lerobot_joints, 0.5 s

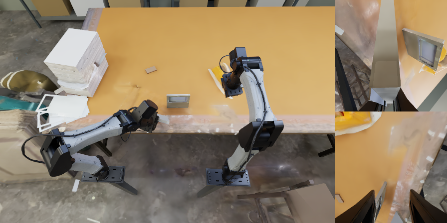R joints 4 99 108 -85 0 82, 352 -286 244, 24 1 -97, -95 -20 -24, 45. L joints -51 78 56 -31 -8 -115, 242 48 149, 48 -37 -79, 76 -28 59, 14. Camera -166 -25 950, 49 2 -87, 3 -100 -1
{"right_j1.pos": 4.3, "right_j2.pos": 98.9, "right_j3.pos": 108.2, "right_j4.pos": -85.1, "right_j5.pos": 0.1, "right_j6.pos": 82.2, "right_grip.pos": 46, "left_j1.pos": -51.1, "left_j2.pos": 77.7, "left_j3.pos": 55.7, "left_j4.pos": -31.4, "left_j5.pos": -8.0, "left_j6.pos": -115.0, "left_grip.pos": 14}

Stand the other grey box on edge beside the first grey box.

{"right_j1.pos": 4.3, "right_j2.pos": 98.9, "right_j3.pos": 108.2, "right_j4.pos": -85.1, "right_j5.pos": 0.1, "right_j6.pos": 82.2, "right_grip.pos": 46, "left_j1.pos": -29.4, "left_j2.pos": 88.3, "left_j3.pos": 73.0, "left_j4.pos": -53.0, "left_j5.pos": 16.9, "left_j6.pos": -113.0, "left_grip.pos": 11}
